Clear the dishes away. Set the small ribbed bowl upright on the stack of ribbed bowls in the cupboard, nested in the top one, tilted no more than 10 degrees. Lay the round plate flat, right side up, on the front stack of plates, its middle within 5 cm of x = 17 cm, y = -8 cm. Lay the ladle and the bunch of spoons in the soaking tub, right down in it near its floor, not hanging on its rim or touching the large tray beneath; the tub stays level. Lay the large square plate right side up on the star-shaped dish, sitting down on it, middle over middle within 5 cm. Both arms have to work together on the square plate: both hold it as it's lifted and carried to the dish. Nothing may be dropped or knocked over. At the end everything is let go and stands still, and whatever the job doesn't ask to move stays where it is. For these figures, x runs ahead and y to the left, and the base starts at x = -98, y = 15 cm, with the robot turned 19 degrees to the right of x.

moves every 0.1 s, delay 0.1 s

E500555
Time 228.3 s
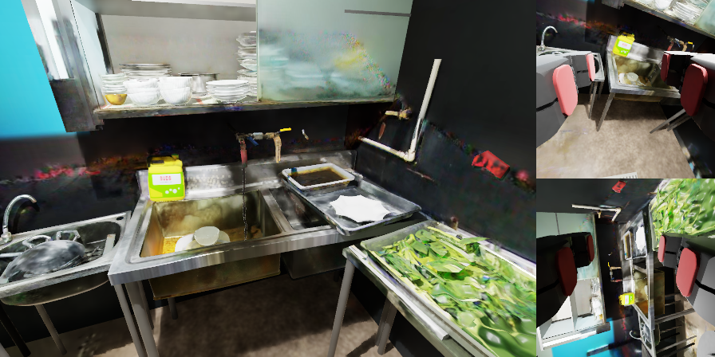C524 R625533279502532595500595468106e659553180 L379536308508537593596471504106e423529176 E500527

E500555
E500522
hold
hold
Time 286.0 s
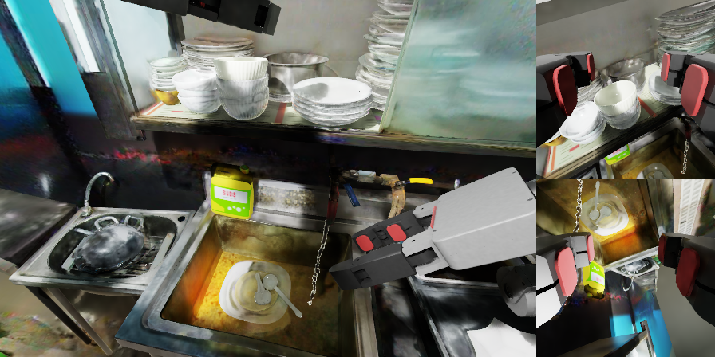C535 R544606330438575524443479421106e626589303 L489502370551521584579528445106e375512290 E500535

R484513504493504499500e491501502
R477520505489506498500e487501503
R471529507488508497500e483502503
R467538510487510495500e479504503
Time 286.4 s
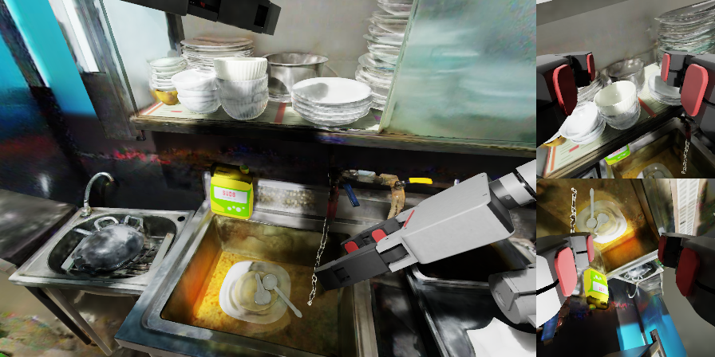C535 R535614332442580519436470429106e621589304 L489502370551521584579528445106e375512290 E500535

R465546511487512494500e475504503
R465554513489514492500e472505502
R467562515491514490500e468504501
R469567517494514488500e466504500
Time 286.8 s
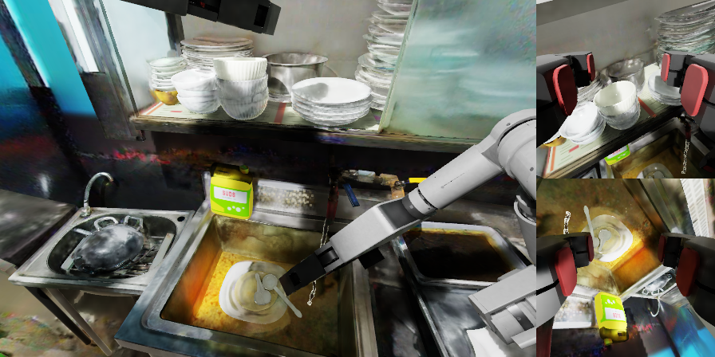C535 R521637337455588515420468449106e610591305 L489502370551521584579528445106e375512290 E500535

R473569519498514487500e464504498
R478568521502514487500e464505496
R482564523506512488500e464506494
R484557525509510489500e465506492
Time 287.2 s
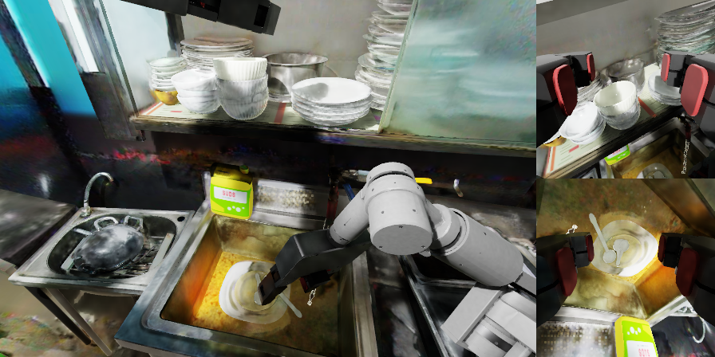C535 R513662345473594521408482465106e597592304 L489502370551521584579528445106e375512290 E500535

R485548527512507490500e465505491
R486539528514505491500e467504490
R485529526515502492500e469503489
R483519524514500494500e473503489
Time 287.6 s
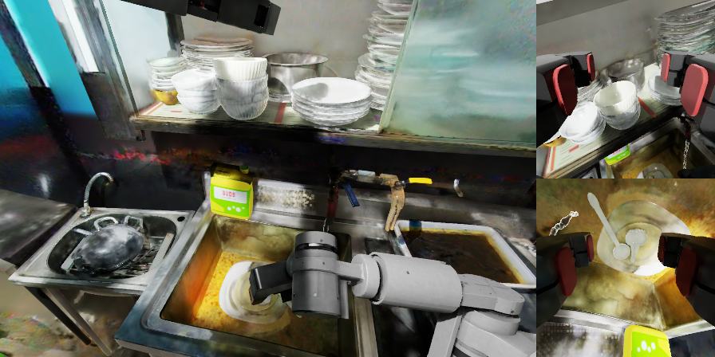C535 R506682358491590542404503473106e582595299 L489502370551521584579528445106e375512290 E500535

R482511521513499496500e477503490
R484506517511499498500e483502491
R487503512508499499500e488502494
R492501507505499499500e493501496
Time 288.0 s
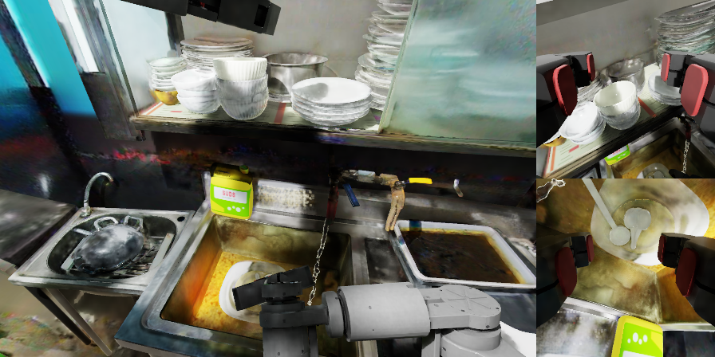C535 R500685365494583556404511473106e575595296 L489502370551521584579528445106e375512290 E500535

R497500502e497500499
hold
hold
hold
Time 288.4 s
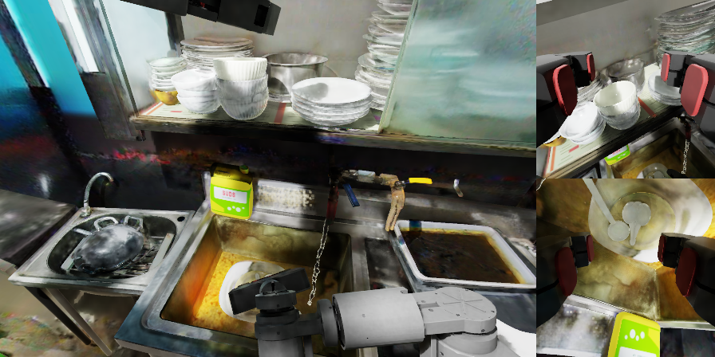C535 R499686365494582557404512473106e573596295 L489502370551521584579528445106e375512290 E500535

hold
R504503502500500500470
R509506504500500500470
R512508505500500500512
R512508506
R512508506e511511497
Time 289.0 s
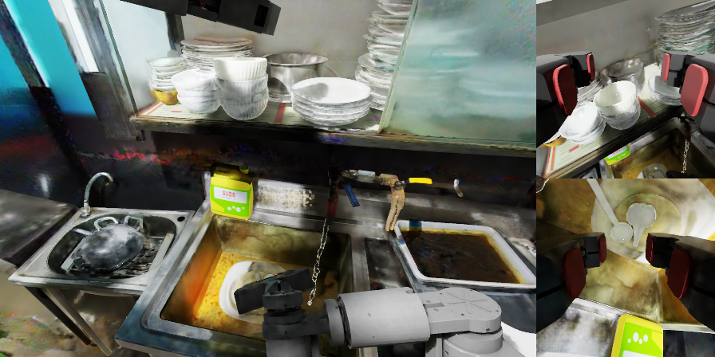C535 R503688367494582557404512473076e577598296 L489502370551521584579528445106e375512290 E500535

R511508505e511512497
R511508504
R511507505500499500505
R509509504500499500475
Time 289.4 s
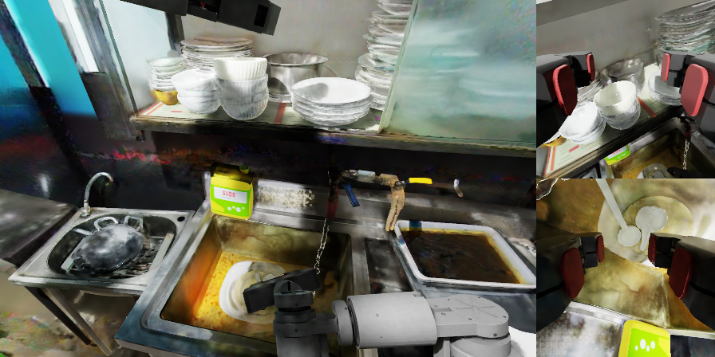C535 R507691369494582557405512473079e580601295 L489502370551521584579528445106e375512290 E500535

R508512504500500500475
R506513504500500500516
R506513504
R506511503500500500507
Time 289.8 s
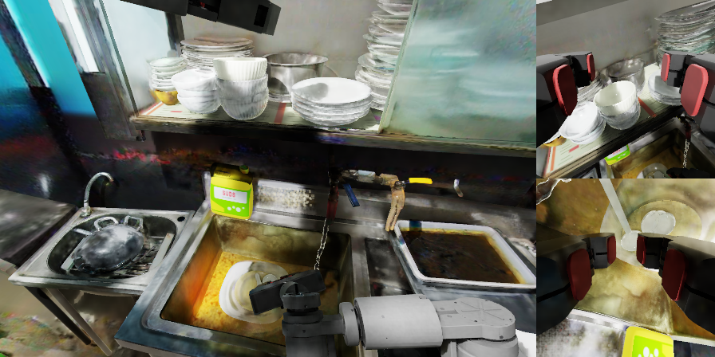C535 R510696371493582557405512472055e584603295 L489502370551521584579528445106e375512290 E500535

R503512502500500500492
R501514501500500500490
R500515500500500500516
R500514499500500500488
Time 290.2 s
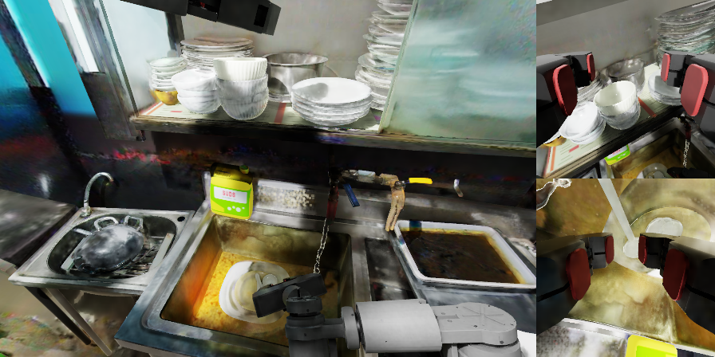C535 R511702371494582557405512472038e584604294 L489502370551521584579528445106e375512290 E500535

R499514499
R499509500500500500518
R500507500500500500486
R499509499
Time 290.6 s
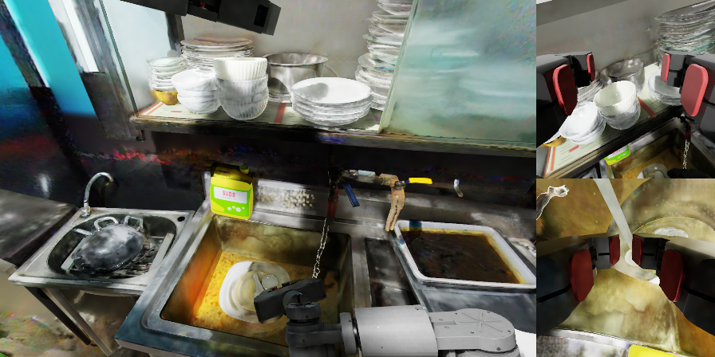C535 R511706372494582557405512472025e584606293 L489502370551521584579528445106e375512290 E500535

R499508499
R499506499500500500483
R499504499500500500473
R500504499499501500489
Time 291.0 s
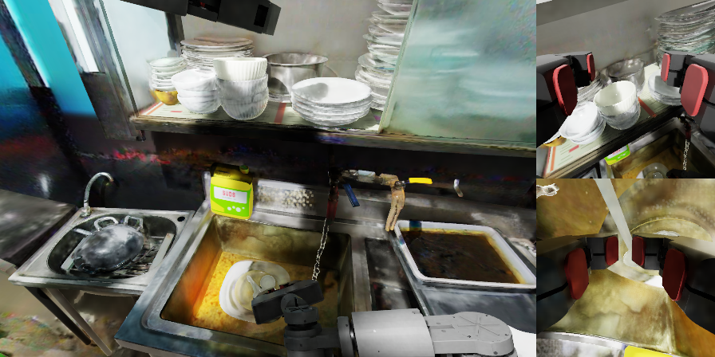C535 R509708371493582557405512472003e583607292 L489502370551521584579528445106e375512290 E500535

R500503500
R500502500
hold
hold
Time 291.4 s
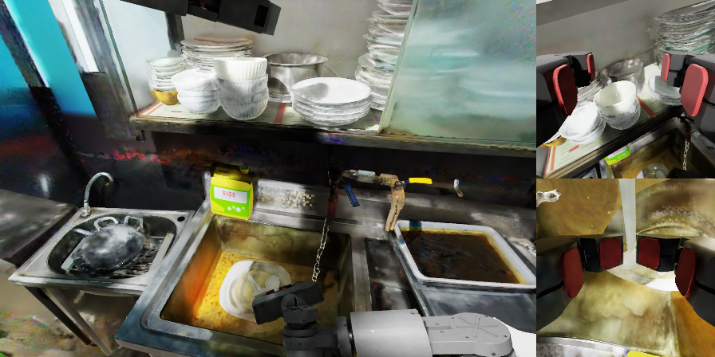C535 R510709371494582557405512473002e583606292 L489502370551521584579528445106e375512290 E500535

R498478498501499500498
R496456495
R494447493501497501498
R494448490501496502498
R494449489502496503498
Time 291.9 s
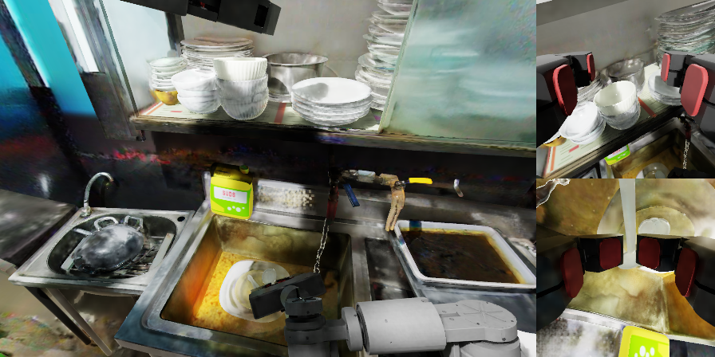C535 R507693368491581557405511469002e585603295 L489502370551521584579528445106e375512290 E500535

R494449488502496502498
R493449488502495502498
R492449488502495502498e502496503
R492450488502495503498e498498501
